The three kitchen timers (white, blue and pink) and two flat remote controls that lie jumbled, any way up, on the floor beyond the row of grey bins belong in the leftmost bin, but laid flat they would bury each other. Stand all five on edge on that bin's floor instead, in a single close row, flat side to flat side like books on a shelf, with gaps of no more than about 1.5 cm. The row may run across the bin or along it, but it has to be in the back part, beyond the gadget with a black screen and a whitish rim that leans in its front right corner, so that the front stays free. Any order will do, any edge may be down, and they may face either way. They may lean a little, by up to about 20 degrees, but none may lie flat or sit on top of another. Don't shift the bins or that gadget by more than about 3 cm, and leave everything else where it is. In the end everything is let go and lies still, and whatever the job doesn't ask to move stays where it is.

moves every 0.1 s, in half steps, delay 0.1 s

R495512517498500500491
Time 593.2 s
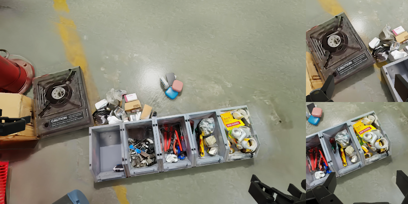C570 R576625241512588546597499477087 L396625285510588546598501478087

R488524535496500503491
R476550573491502506492
R468566597487502508500
R461580614485502509500
R461578614488502510500
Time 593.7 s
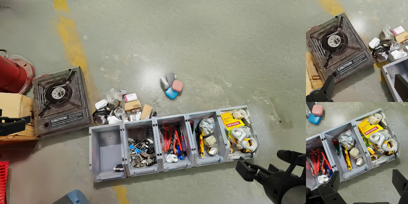C570 R571634254509591540597501476078 L396625285510588546598501478087

R461578616488502510500
R461578616485502509500
R461578616485502509500
R459580617485502509500
R461580616486502511500
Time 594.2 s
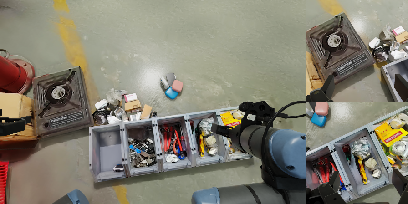C570 R562652281503596529596505474078 L396625285510588546598501478087

R461580616485502509500
R461578616485502509500
R462578618487504508500
R459580617486504511500
R459582617486502511500
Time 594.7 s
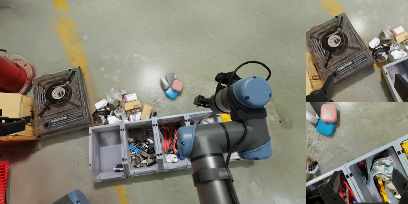C570 R554671308496598518595509471078 L396625285510588546598501478087

R459582617485502509500
R461582616485502509500
R461580614485502509500
R461582614486502511500
R463580614485502509500
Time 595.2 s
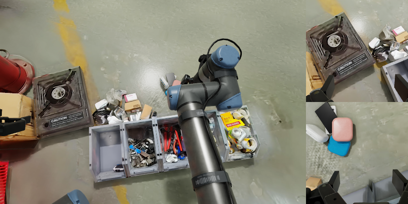C570 R544689335489599507594513469078 L396625285510588546598501478087

R463580612485502509500
R472562586489502506500
R478548563493502505500
R489524528
R494512513
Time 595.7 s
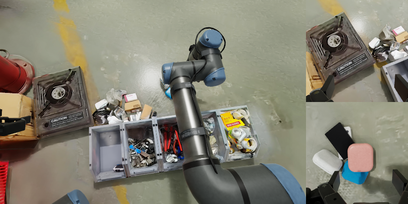C570 R538703355483599499593515466078 L396625285510588546598501478087

hold
hold
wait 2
R496520499
R491538497
R485568496498500498500
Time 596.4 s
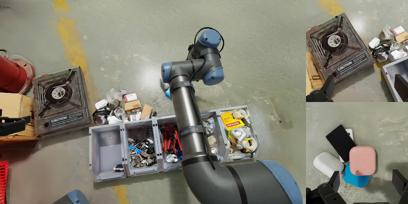C570 R537705356483599498593515466078 L396625285510588546598501478087

R481584497
R483580497
R489562498
R493542497
R496534499
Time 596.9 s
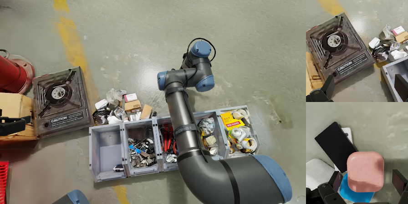C570 R534721355484599498593514466078 L396625285510588546598501478087

R498520498
R500510500
hold
hold
hold
R500502500498500500460 L513506504502506498500
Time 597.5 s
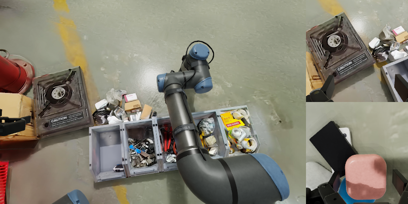C570 R534724355484599497593514466078 L396625285510588546598501478087

R500502500498500500460 L524512510503510495500
R500500500500500500460 L554524521508522490500
R500500500500500500460 L574534528512532486500
R500498500500500500460 L593542535515540483500
R500498498500500500460 L598544538517542481500
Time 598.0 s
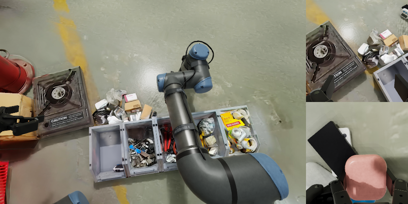C570 R533724355484599497593514466057 L407630289523584549593496463087

R502474500500500500460 L602546539517542481500
R504450499 L602546537517544481500
R485410486503494508490 L602546537517544483500
R468390469507490515490 L600546536517544481500
R435386442511482529490 L600548536515542481500
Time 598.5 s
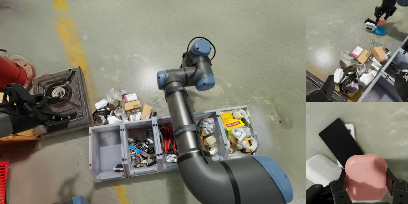C570 R532715354481598497593517467057 L430640298551572547573491433087

R414398426512478536490 L600548536515542481500
R400404416515476542490 L602546537517542481500
R400402416515476542490 L601546535517544481500
R400402414515476542490 L601546535517544481500
R400402414515474542490 L600546536517542481500
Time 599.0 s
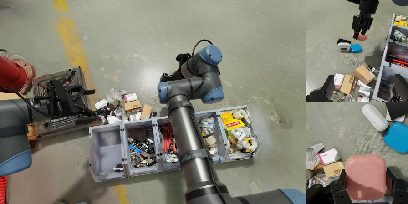C570 R512692336453588501588546486057 L453651306575557533545492411087

R402404413515476542490 L593542535515540483500
R404404415515476540490 L589540531515538483500
R423424432512482532490 L567530523512530488500
R445442451510486523490 L547522516508520490500
R474472476506492511490 L522508508504508497500
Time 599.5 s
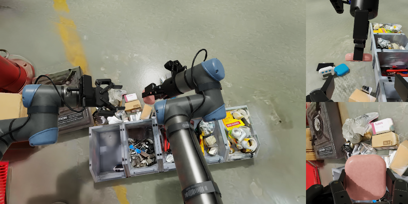C570 R491673318429571499570571506057 L473659313589543515517499401087

R490484490503496506490 L509504505
hold
hold
hold
hold
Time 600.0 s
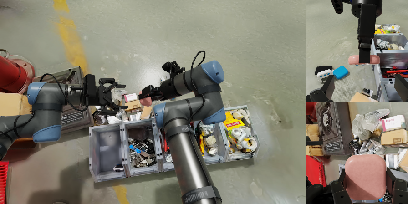C570 R489670316426568498567573509057 L475660314590543513514500401087

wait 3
L524508500
L549518500
L571530500
L574534503498498498500
L566530505
L552526505
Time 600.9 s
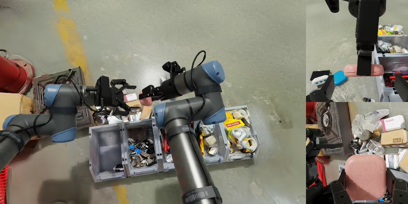C570 R489670316426568498567573509057 L487665314590542514515500401087

L527514503
L510506500
L500500500
hold
L502500500500500500460
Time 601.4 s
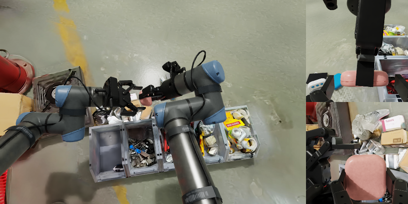C570 R489670316426568498567573509057 L492667315590542514515500401087

L502500500500500500460
L502500500500500500460
L500500500500500500460
L500502500500500500460
L500502500500500500460
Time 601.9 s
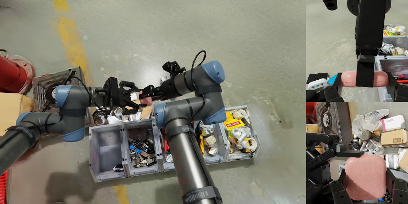C570 R489670316426568498567573509057 L492667315590542514515500401065

L500500500500500500460
hold
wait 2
R498500500500500500530
R500500500500500500530
R500500500500500500530
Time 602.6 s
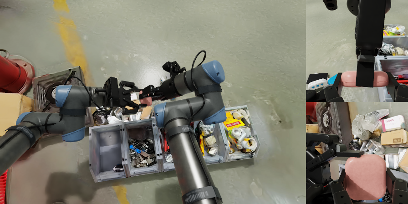C570 R489670316426568498567573509060 L492667315590542514515500401065

R500502500500500498523
R516486501500500498509
R535470500
R551482526499522484500 L482504479500502510490
R557506549497542468500 L467510459497502519490
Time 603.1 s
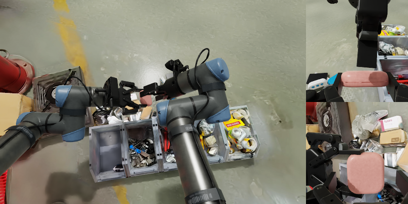C570 R493667317428569499569572508086 L492668315589543514515500401065

R545546573496562452500 L434518422495500539490
R530566578493568448500 L414526399493500552490
R518580582495572446500 L396526380492500560490
R522584581493572446500 L396528380492502560490
R522582581494572444500 L398532382492500560490
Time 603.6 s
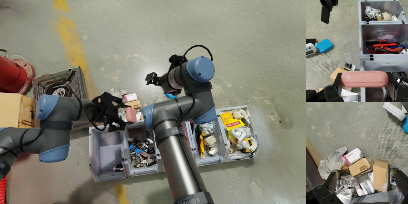C570 R502678333464590524584542467086 L474672295569572510514500401065

R522582581494572444500 L401538383492502560490
R520582580494572444500 L423570410493500544490
R522582577493570446500 L446598436495500531490
R516566560495554458500 L476600470496500513490
R513550542497540470500 L490582488497500507490
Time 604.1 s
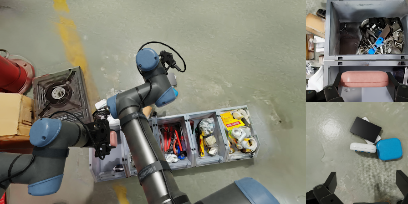C570 R507695352520595524562506422086 L456687274538592506514500401065

R505526517498518486500 L500544500
R501514508499508494500 L500520500
R500506498
R500506500
R500506498
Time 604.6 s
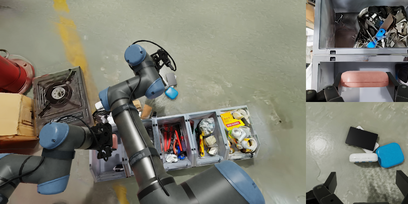C570 R508699356532593520552500415086 L456695273537593505514500401065

hold
hold
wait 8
R507520505 L504522499
R514538508 L508546501
R525568514 L512582500
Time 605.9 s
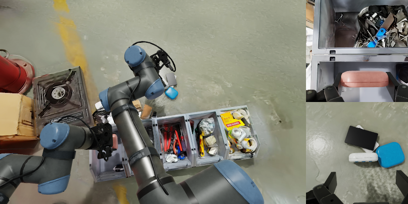C570 R508702356532593520552500415086 L456697273537593505514500401065

R533584517 L514600500
R531582517 L514592498
R525564514 L512568500
R516544509 L508542501
R514534508 L506534501
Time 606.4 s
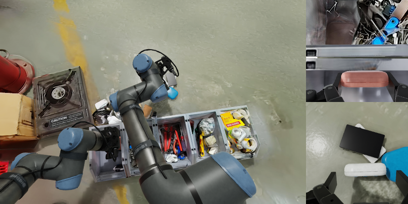C570 R513718359532593520552500415086 L459715273537593505514500401065

R509518505 L504516499
R507506503 L502508500
hold
hold
hold
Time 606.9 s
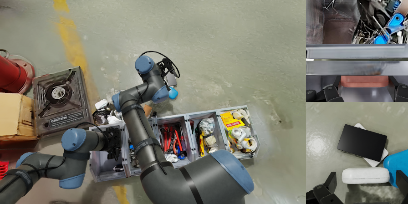C570 R515721360532593520552500415086 L460718273537593505514500401065

hold
hold
R498498500500498500460 L500500500502500500514
R498498500500500500460 L500498500502500500509
R500500500500500500460 L500498500502500500509
R500500500500500500460 L500498500500500500506
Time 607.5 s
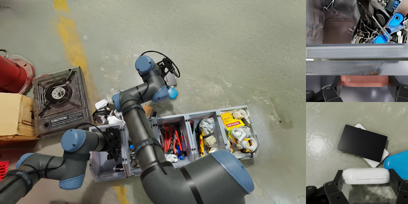C570 R515721360532593520553500415067 L460719273537593506514500401071

R500500500500500498460 L494482499
R500500498500500498460 L486464498
R500478498500500500460 L469424499
R498456498 L461400497
R493410493 L449374497
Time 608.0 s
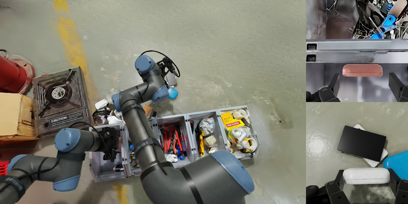C570 R515719360533592520553500415065 L456710272537593505514500401074

R490380490 L445368497
R477368472500504500490 L429370502
R464374456500506500490 L420376506
R447392430500510500490 L405388512
R436406414502512500490 L399392515
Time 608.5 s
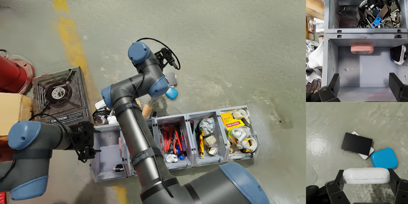C570 R511694354533593518550499414065 L440682272537593505514500401074

R423438394500514500490 L395398516
R415458385500516500490 L395396514
R412478377500516500490 L395396514
R411484375500516500490 L395396516
R411490375500516500490 L397400516
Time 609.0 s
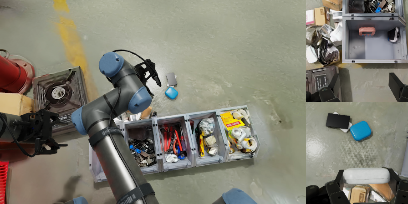C570 R493682329535593514540499408065 L416658276537593505514500401074

R409490376500516502490 L397402516
R409490376500518502490 L419424512
R411488375500516500490 L441444508
R411490375500516500490 L474474502
R411490375500516500490 L488486502
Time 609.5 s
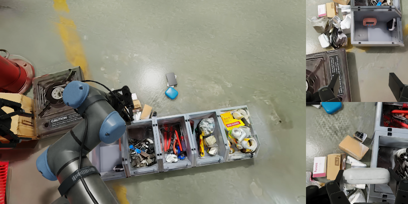C570 R472680300536593510527499404065 L398640278537593505514500401074

R411496375500518502490
R414502377500516500490
R433542406500512500490
R454578433500508500490
R478590469
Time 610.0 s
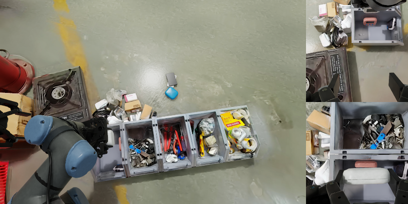C570 R454683275536593505516500401065 L397639279537593505514500401074

R491578485
R500542498
R502520498
hold
hold
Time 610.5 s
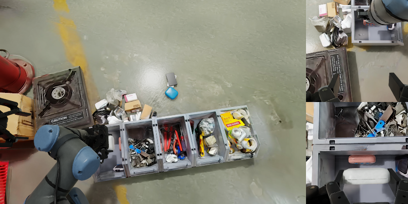C570 R452695272536593505514500401065 L397639279537593505514500401074

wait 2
R500524502
R500548502
R503584504
R505604505
R507594505
R509572505
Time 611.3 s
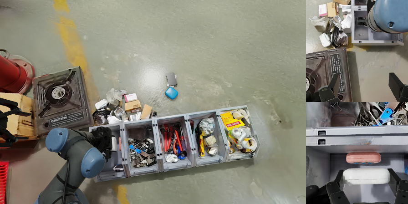C570 R452710273536593505514500401065 L397639279537593505514500401074

R509544503
R509534503
R504516501
R504508501
hold
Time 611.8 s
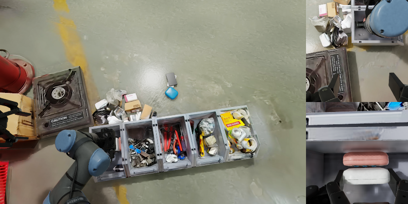C570 R454719273536593505514500401065 L397639279537593505514500401074

hold
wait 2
R500500500500500500514
R500500500500500500509
R500500500500500500509
R500500500500500500505
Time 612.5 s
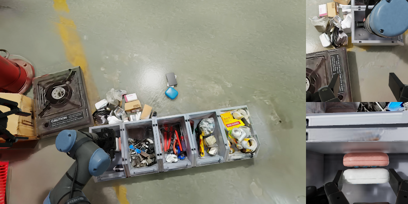C570 R454719273536593505514500401072 L397639279537593505514500401074

R494482499
R486464498
R469422495
R456394493
R446366493
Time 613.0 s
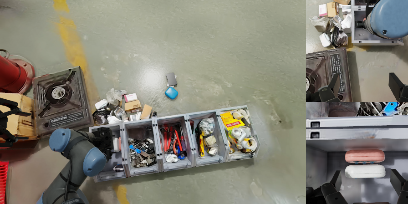C570 R451711273537593505514499401074 L397639279537593505514500401074

R444360493
R479370520503510504500
R514384546503518508500
R568434577504528511500
R595474589505530515500
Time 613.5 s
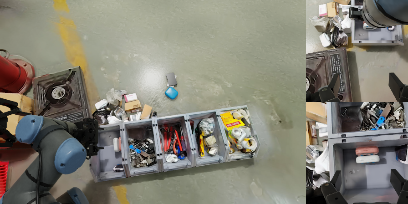C570 R447683277535594503507501400074 L397639279537593505514500401074

R614506598505532515500
R614506596505532515500
R612508596504532513500
R612510596504532513500
R612512596504532513500
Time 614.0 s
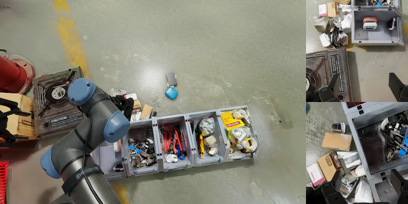C570 R472683299524597500481504402074 L397639279537593505514500401074

R614510596504532513500
R614510596502532514500
R612510598502532514500
R612510598505532515500
R612510598504532513500
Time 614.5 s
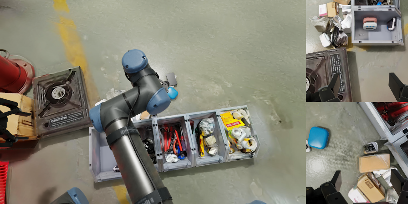C570 R498686322513599498457503410074 L397639279537593505514500401074

R612516596504532513500
R610522595504532513500
R591560578504526511500
R572592563504520510500
R538598532501510504500
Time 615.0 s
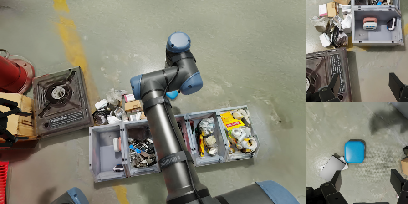C570 R522693343502600500437501423074 L397639279537593505514500401074

R518578513500506502500
R500540500
R500518500
hold
hold
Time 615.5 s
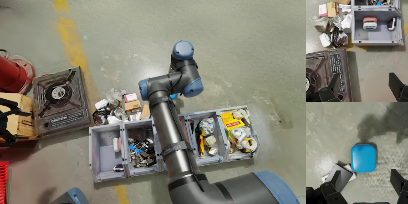C570 R526706345501600500434500425074 L397639279537593505514500401074

R500520500
R500542500
R500574500
R498592500
R500586498
R500568498
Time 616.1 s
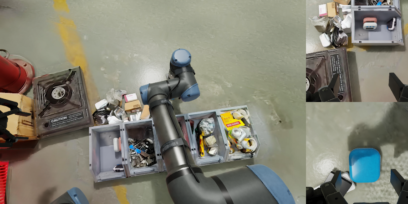C570 R526719345500600500434500425074 L397639279537593505514500401074

R500546498
R498538500
R498520500
R498508500
hold
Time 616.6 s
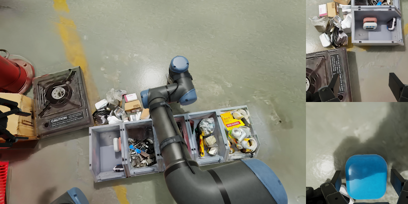C570 R526728345500600500434500425074 L397639279537593505514500401074

hold
R500500500500500500460 L513504504501500496513
R500500500500500500460 L524508510501500494513
R500500500500500500460 L553516523502500486513
R500500500500500500460 L571520534501500482500
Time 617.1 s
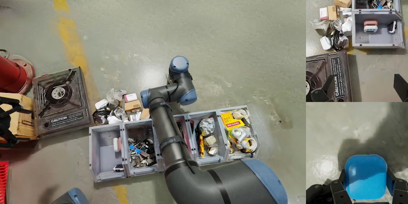C570 R526728345500600500434500425057 L400640280540592506514501401086

R500500500500500500460 L590526541502500475500
R500500500500500500460 L597528544504500475500
R500478500 L601530545503500473500
R498456500 L599530546504500475500
R486418492497506507490 L599530544501500473500
